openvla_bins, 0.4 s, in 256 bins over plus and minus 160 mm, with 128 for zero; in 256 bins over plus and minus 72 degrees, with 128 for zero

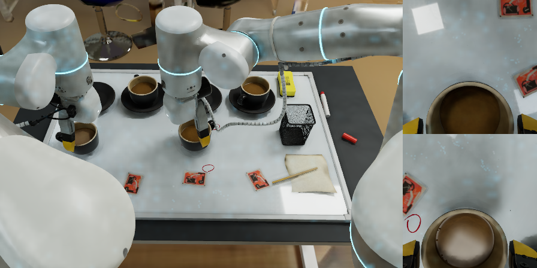R -19 -2 1004, 0 64 76, -52 -65 55, 97. L -351 7 990, -2 65 76, -29 73 -62, 98. Camera 831, 1 -64 -77

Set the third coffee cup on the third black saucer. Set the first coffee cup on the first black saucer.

128 116 113 128 128 128 106 128 115 114 128 128 128 108
